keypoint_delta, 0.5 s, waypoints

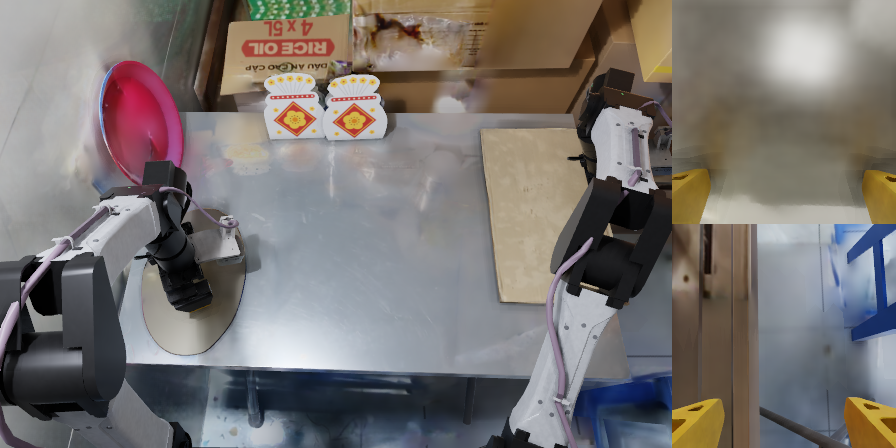R 466 810 485, 49 87 -2, -3 -1 -100, 61. L -276 808 319, -2 100 -1, 39 0 -92, 78. Camera 825, -3 89 46, 100 4 0

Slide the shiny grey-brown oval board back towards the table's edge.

R500500500500499500500500500 L496500499513499498508501505
